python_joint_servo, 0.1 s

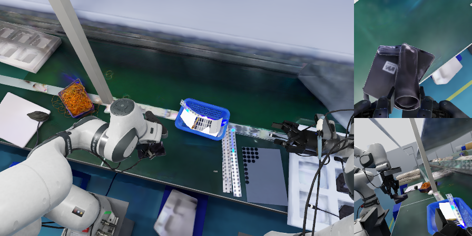R joints -12 17 -15 -132 68 73 -134, 430 -283 274, -1 100 0, 94 1 -34, 89. L joints -10 -38 -25 -169 -27 133 25, 265 187 182, 0 -9 -100, -61 -79 7, 40. Camera -25 -12 1076, 47 12 -88, 24 -97 0
right.servo_j([-0.217, 0.301, -0.263, -2.305, 1.189, 1.274, -2.333])
right.gripper.move(0.089)
left.servo_j([-0.173, -0.662, -0.430, -2.948, -0.465, 2.322, 0.443])
left.gripper.move(0.040)

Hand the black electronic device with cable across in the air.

left.servo_j([-0.205, -0.698, -0.359, -2.913, -0.515, 2.271, 0.493])
left.gripper.move(0.000)
